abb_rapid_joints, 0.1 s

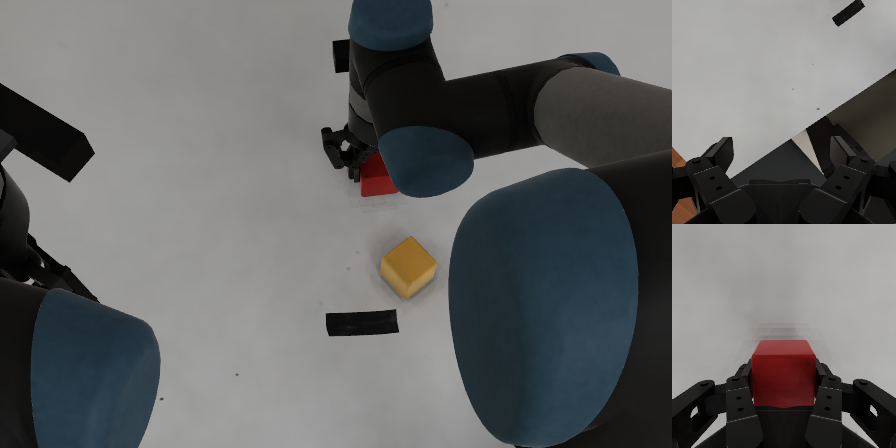R joints -175 -62 109 -137 -90 6, 550 -64 64, 0 0 -100, -1 -100 0, 45. L joints -203 -118 116 -89 -90 17, 325 255 365, 1 -1 -100, -65 -76 0, 85. Camera 70 55 962, 42 -6 -91, -14 -99 0
T_ROB_R: MoveAbsJ [-174.5,-61.8,109.1,-136.9,-90.0,5.7], vmax, fine, tool0;
T_ROB_R: g_MoveTo 45.2;
T_ROB_L: MoveAbsJ [-203.0,-117.6,116.2,-88.9,-90.2,17.2], vmax, fine, tool0;
T_ROB_L: g_MoveTo 84.9;

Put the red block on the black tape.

T_ROB_R: MoveAbsJ [-170.9,-73.7,118.5,-134.8,-90.1,15.3], vmax, fine, tool0;
T_ROB_R: g_MoveTo 5.3;
